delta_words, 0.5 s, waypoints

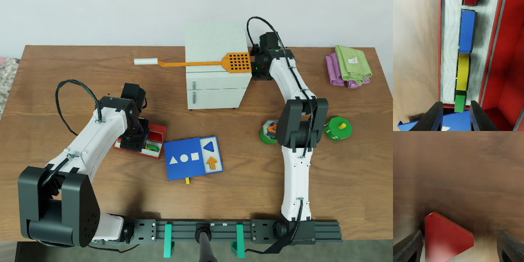R 254 774 534, -2 92 39, 100 0 3, 59. L -178 702 213, 0 100 -2, 17 2 98, 23. Camera 794, 1 94 34, 100 -1 0

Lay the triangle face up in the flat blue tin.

R left 6 down 3 near 1 tipaway 0 open 1 L left 2 up 17 away 14 tipaway 4 tipleft 1 close 1
